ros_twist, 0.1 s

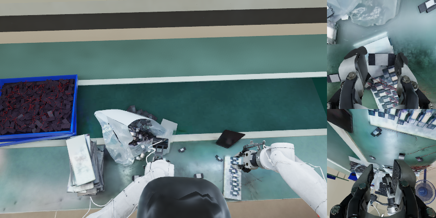R 430 -302 116, 21 43 -88, -97 3 -22, 31. L 428 24 58, 44 -3 -90, -6 -100 0, 42. Camera 76 20 1224, 48 1 -88, 3 -100 1

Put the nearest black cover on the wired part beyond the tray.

right_twist: {linear: {x: 0.009, y: -0.045, z: 0.011}, angular: {x: -0.06, y: -0.06, z: -0.02}}
right_gripper: {position: 0.032}
left_twist: {linear: {x: 0.023, y: -0.065, z: 0.002}, angular: {x: -0.04, y: 0.03, z: -0.02}}
left_gripper: {position: 0.000}
